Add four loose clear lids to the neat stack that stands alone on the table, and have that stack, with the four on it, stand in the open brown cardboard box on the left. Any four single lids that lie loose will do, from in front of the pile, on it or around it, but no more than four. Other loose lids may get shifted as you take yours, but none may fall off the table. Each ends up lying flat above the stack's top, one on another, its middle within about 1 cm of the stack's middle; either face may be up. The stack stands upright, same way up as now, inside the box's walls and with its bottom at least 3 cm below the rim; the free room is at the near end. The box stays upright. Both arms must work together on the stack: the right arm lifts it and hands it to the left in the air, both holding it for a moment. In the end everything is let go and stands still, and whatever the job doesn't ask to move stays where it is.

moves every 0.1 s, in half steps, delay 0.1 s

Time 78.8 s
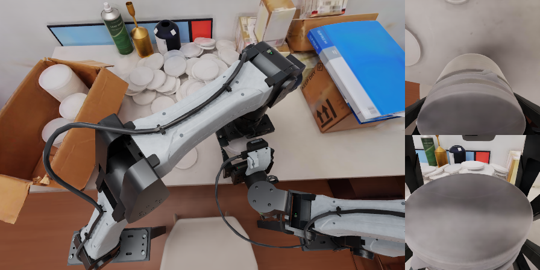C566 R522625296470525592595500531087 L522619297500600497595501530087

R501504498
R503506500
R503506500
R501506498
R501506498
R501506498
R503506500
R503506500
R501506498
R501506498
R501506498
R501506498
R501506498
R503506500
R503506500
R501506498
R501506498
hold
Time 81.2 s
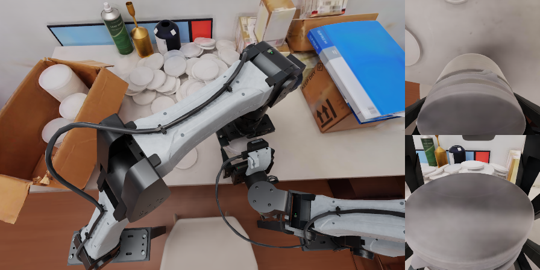C566 R522626296469526592595501532098 L523619297501600497595500530087

R502494501 L494502498
R500492503 L494502498
R499490502 L494502498
R504488485 L484484511502500501490
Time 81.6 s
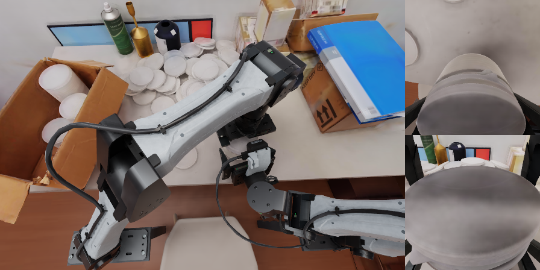C566 R522627296469527591595501532098 L523619297501600497595500530087

R509488469 L477466523503502500490
R514486455 L454452528507504498490
R523490453505506504500 L436452524508506496490
R528490453505508506500 L420452512507510500490
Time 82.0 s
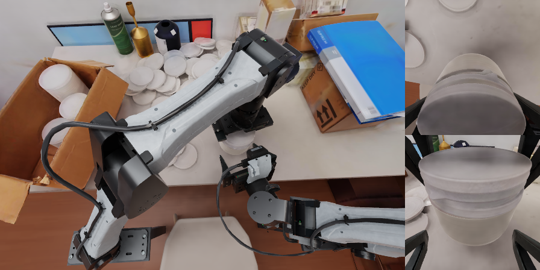C566 R522627289467528590594498535098 L518616300501600497595500530087

R528490463505510506500 L414444500508512499490
R527488475505510506500 L411446495511514498490
R523488480504510508500 L406454491510516500490
R520490487504510505500 L431468495509514502490
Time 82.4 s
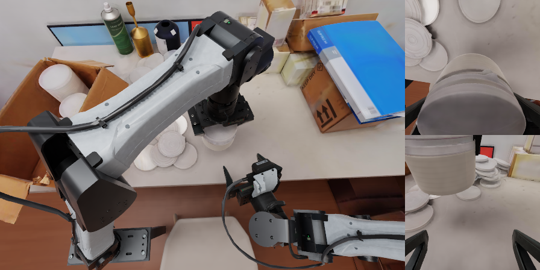C566 R524627283467528590594498535098 L507609300503600499596498527087

R514488495504508508500 L431472495508514503490
R512488501504508508500 L423476492505514504490
R509488502504506505500 L407470490505514504490
R509490502505506504500 L428470493508512503490
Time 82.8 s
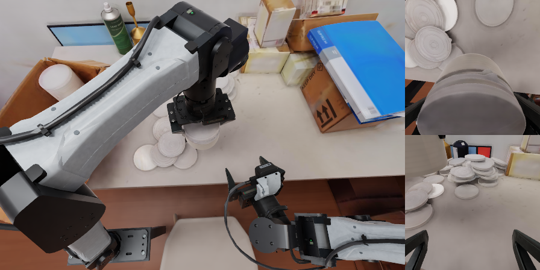C566 R526626282468527591594499533098 L494605300503600500597497522087

R507490500503504502500 L428470488508514503490
R507494500 L422476484505514504490
R504496501 L406474484504514505490
L427476487505512504490
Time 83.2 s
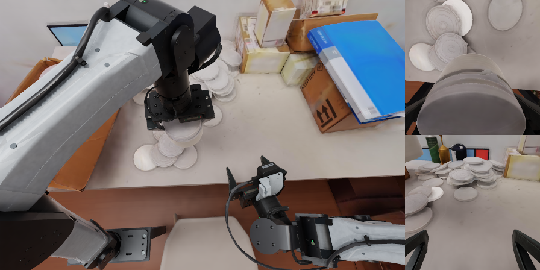C566 R526625282470525592595501531098 L484601300504600503598496518087

L429476484505514504490
L423478482504516505490
L409476481504516505490
L429480484504514505490
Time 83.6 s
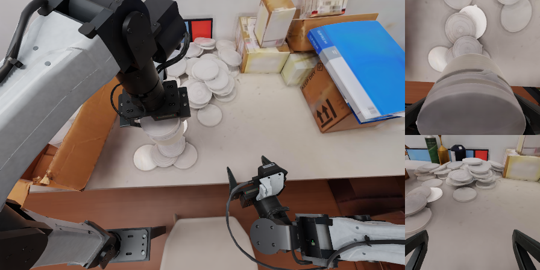C566 R527625282470525592595500531098 L474597299504600505599495515087

L429482484504516505490
L424484485502516507490
L409482484502516507490
L432486484504516505490
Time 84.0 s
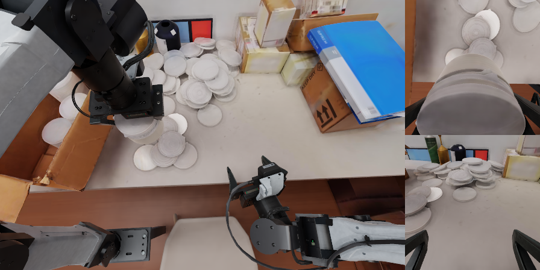C566 R527625282470525592595500531098 L462593298504600506599496511087

L434488485504520505490
L425492486501520508490
L411492488501520508490
L434496488500518507490
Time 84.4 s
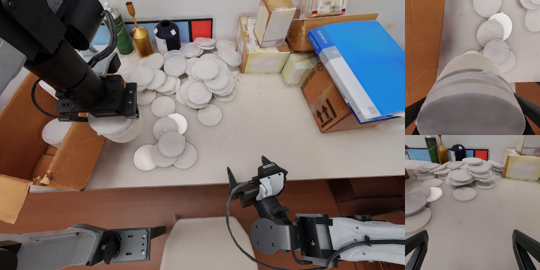C566 R527625282470525592595500531098 L448591298503600509600497506087

L434496485501520508490
L426498484500522510490
L412496484500520510490
L438498483500518507490
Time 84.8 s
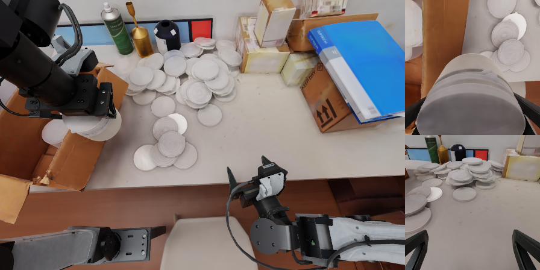C566 R527625282470525592595500531098 L436590299501599510600499500087

L439500474498518509490
L433500466498516509490
L419500458498512509490
L443500466498512506490
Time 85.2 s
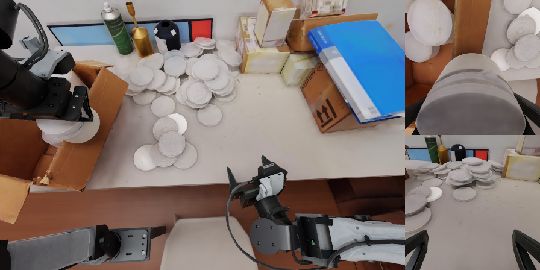C566 R527625282470525592595500531098 L425589296498599511600502497087

L445502463495512506490
L439504458495510506490
L425506450495508506490
L449504459495510506490
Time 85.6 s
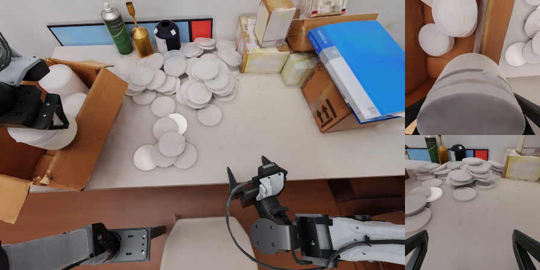C566 R527625282470525592595500531098 L415589292496599510600505496087

L453506467494510505490
L453510472493510502490
L449510474493506502490
L457512480492508501490
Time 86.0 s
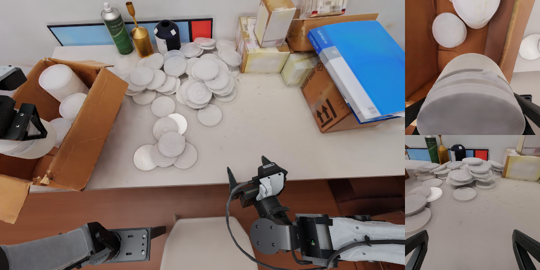C566 R527625282470525592595500531098 L405589287494599509600507495087

L462514487493508500490
L473512492494508501490
L478508496494506501490
L480506500497504500490
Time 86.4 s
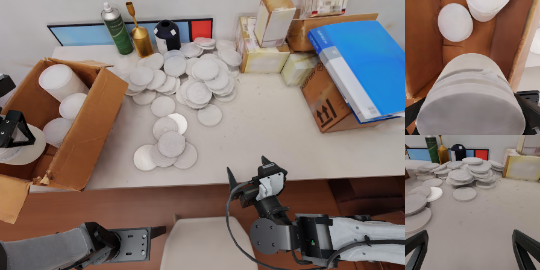C566 R527625282470525592595500531098 L400591285494600506600506493087

L476508499
L476504499497502500490
L476504502
L476504502
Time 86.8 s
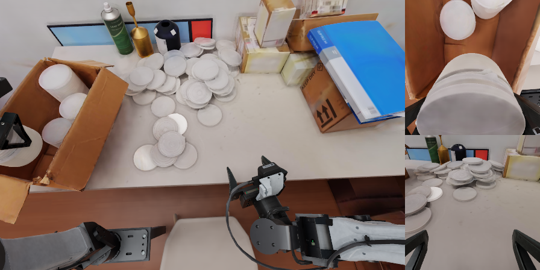C566 R527625282470525592595500531098 L398592285495600505600505493087

L482504501497504500490
L486500502
L490500503
L493500502
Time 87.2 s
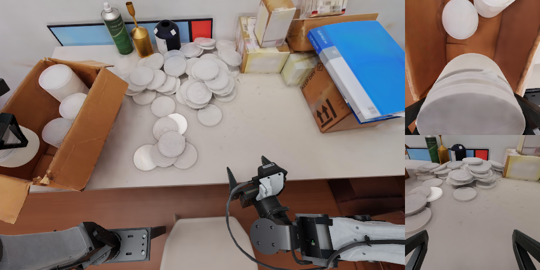C566 R527625282470525592595500531098 L396592285495600504600505492087

L493500502
L493500502
L494500501
hold
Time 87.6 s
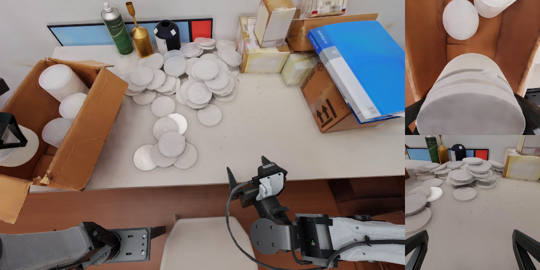C566 R527625282470526592595500531098 L395592285495600504599505491087

hold
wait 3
L499518502494498495490
L496538505487498490490
L496564505487498490490
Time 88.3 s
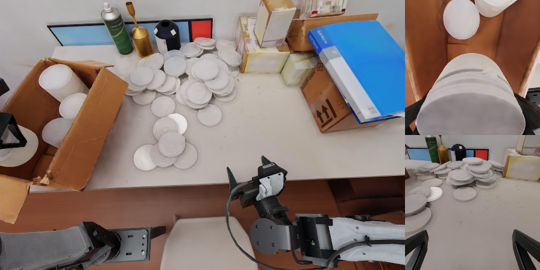C566 R527625282470526592595500531098 L395593285496600503599504491087

L500582500490500493490
L508582489490500493490
L512584484492500494490
L511584486495498496490
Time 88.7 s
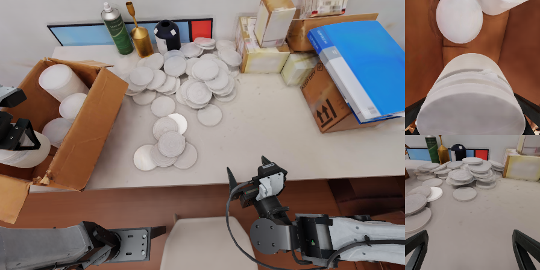C566 R527625282470526592595500531098 L393607288498600499600502491087

L513578482
L515574481
L513574482
L516566482
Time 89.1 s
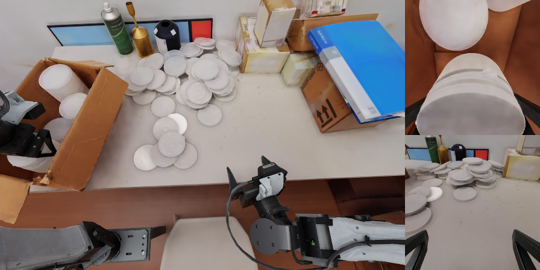C566 R527625282470526592595500531098 L393619288499600498600501491087

L516558482
L512548484
L514544485
L514540485
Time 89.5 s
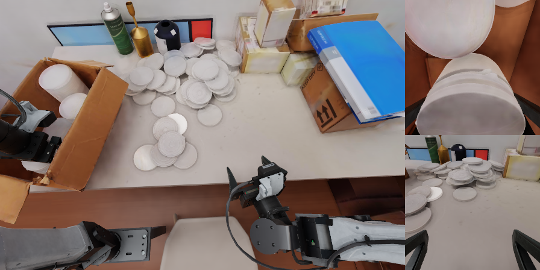C566 R527625282470526592595500531098 L393628288498600499600502491087

L515534484495500496490
L514532485494500495490
L514532485494500495490
L511534486494500495490
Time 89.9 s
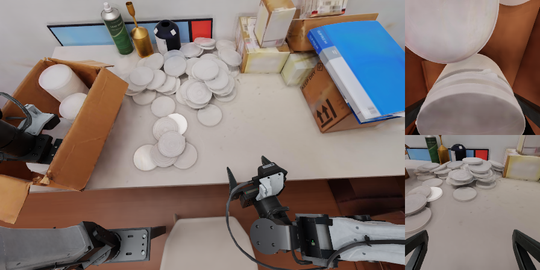C566 R527625282470526592595500531098 L393631288498600500600502491087

L515536484494498495490
L514536485494498495490
L515532484494500495490
L515524484494500495490
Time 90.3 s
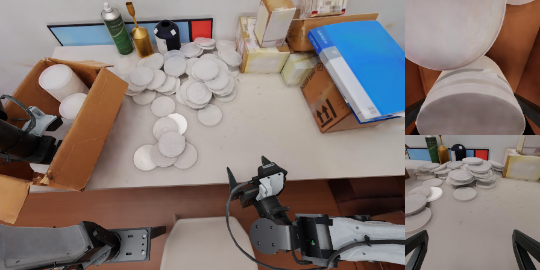C566 R527625282470526592595500531098 L392634288498600500600502491087

L515520484494500495490
L515518484495498496490
L515518484494498495490
L515516484494500495490
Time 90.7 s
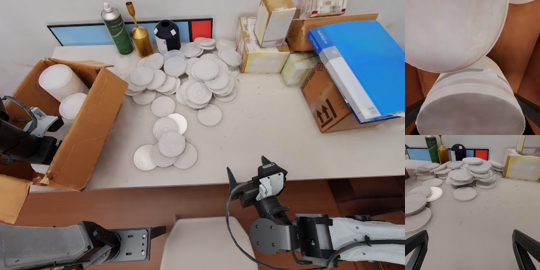C566 R527625282470526592595500531098 L393635288498600499600502491087

L511510488
L509508492
L506504495
L502502497
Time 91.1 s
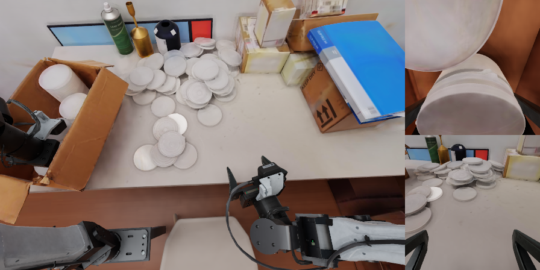C566 R527625282470526592595500531098 L394636286499600498600500491087

hold
hold
L501500498500500500514
L501500498500500500511
L500500500500500500508
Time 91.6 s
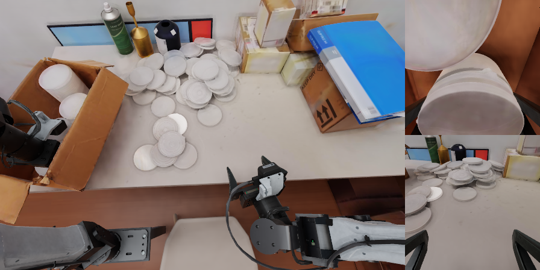C566 R527625282470526592595500531098 L394636286499600497600500491097

hold
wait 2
L498478503
L494458508
L488426516
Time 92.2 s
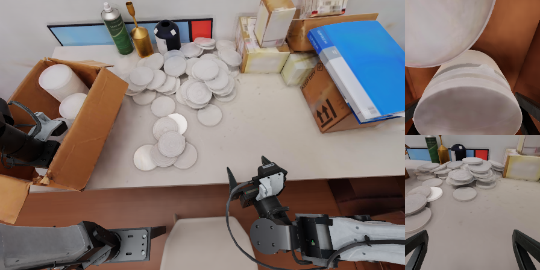C566 R527625282470526592595500531098 L395636284501600495600498491097

L481404525510500507500
L482382524513500510500
L484362521514500511500
L484348521516500512500
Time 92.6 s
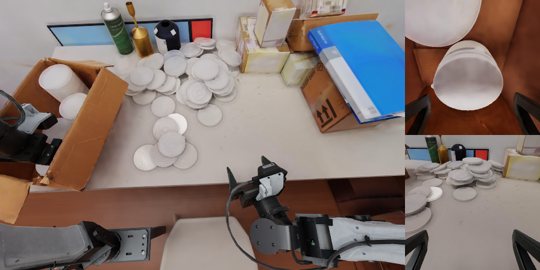C566 R527625282470526592595500531098 L395620284504600491599495491097

L484344521519500515500
L485368519518500513500
L488394516516500512500
L490436513511500508500
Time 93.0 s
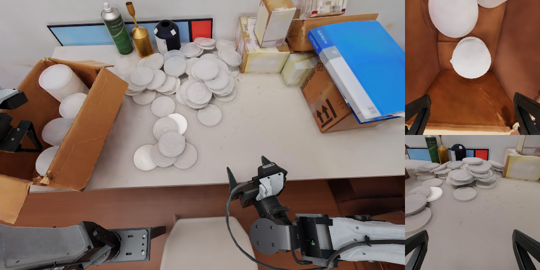C566 R527625282470526592595500531098 L394599286500600496600500491097

L492466511508500506500
L493484510505500504500
L493488510
L493488510
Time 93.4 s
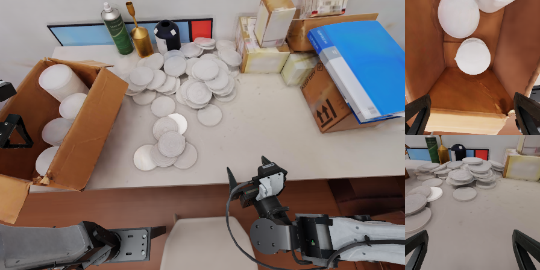C566 R527625282470526592595500531098 L394597286499600498600501491097

L493488510
L495490506
L498494503
hold
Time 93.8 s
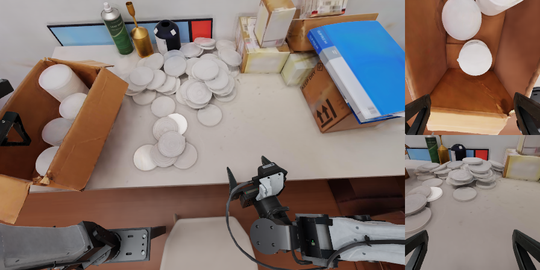C566 R527625282470526592595500531098 L393595287497600499600503491097

hold
hold
hold
hold
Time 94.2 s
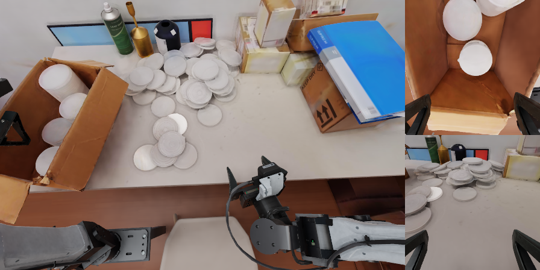C566 R527625282470526592595500531098 L393595287497600500600503491097

hold
hold
hold
hold
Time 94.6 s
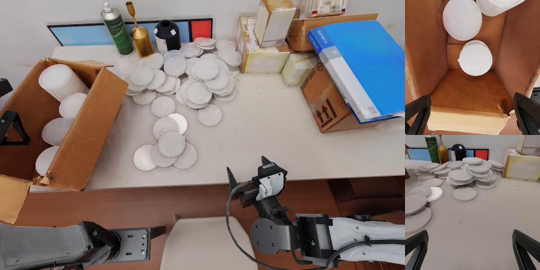C566 R527625282470526592595500531098 L393595287497600500600503491097

hold
hold
hold
hold
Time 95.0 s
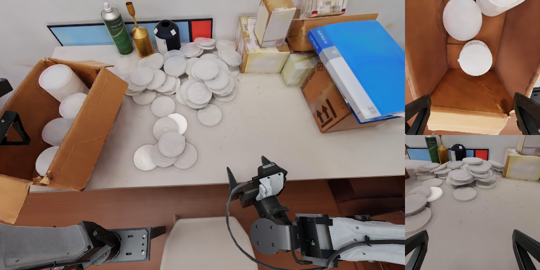C566 R527625282470526592595500531098 L393595287497600500600503491097

done
